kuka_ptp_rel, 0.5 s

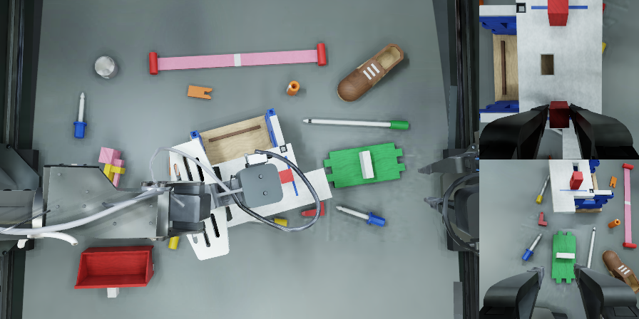R joints -8 -55 56 -179 -58 160, 25 -271 180, 5 51 -86, 97 18 16, 35. L joints 0 9 12 4 55 -18, 9 34 123, 6 -25 -97, -96 -26 1, 20. Camera 24 -4 714, 7 0 -100, 0 -100 -1

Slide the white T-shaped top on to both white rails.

R: GRIP(34.6)
L: PTP_REL {A1 1.77, A2 -0.56, A3 0.64, A4 -0.55, A5 -0.19, A6 2.10}
L: GRIP(0.0)
